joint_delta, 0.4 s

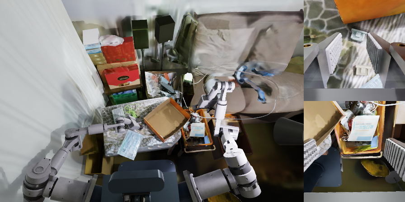R joints -61 81 120 -105 19 141 -3, 449 -409 253, -3 3 -100, 0 -100 -3, 81. L joints 36 90 -20 -73 -45 53 -20, 445 28 45, 20 -38 -90, -88 -47 0, 33. Camera -20 -42 1331, 47 -2 -88, -4 -100 0

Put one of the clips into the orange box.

L501512505518503489501507
